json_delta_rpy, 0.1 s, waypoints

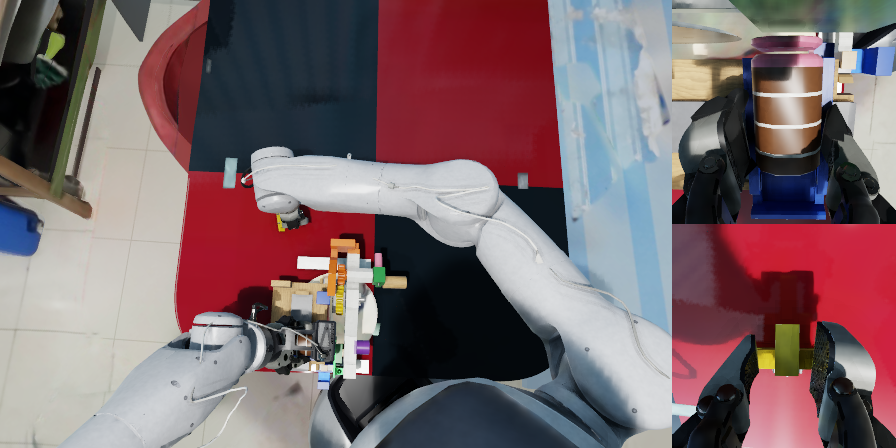R 504 -112 39, -1 -5 -100, -87 49 -1, 35. L 261 46 112, -31 -37 -88, -75 66 0, 45. Camera 253 -33 994, 17 -14 -97, -64 -77 0

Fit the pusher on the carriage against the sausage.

{"right": {"position": {"x": 0.1, "y": -0.2, "z": 0.2}, "rotation": {"roll": 0.0, "pitch": -0.1, "yaw": -0.1}, "grip": 0.30}, "left": {"rotation": {"roll": 0.0, "pitch": 0.0, "yaw": -0.1}, "grip": 0.00}}
